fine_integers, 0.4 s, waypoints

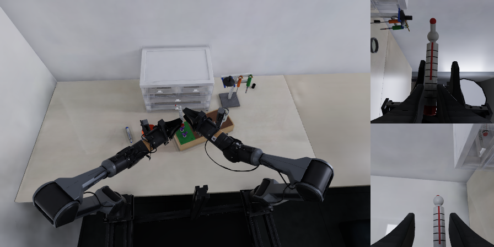R 273 -6 310, 71 70 0, 4 -4 -100, 34. L 240 29 299, 59 -81 1, 0 2 100, 12. Camera -159 30 990, 50 -3 -87, -5 -100 1
27285,-575,31048,-14997,5770,-6677,3376,24031,2934,29929,14981,5001,4887,1220

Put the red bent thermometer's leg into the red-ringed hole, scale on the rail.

28403,909,30364,-15247,6011,-6628,3298,24021,2927,29969,14981,5001,4887,618
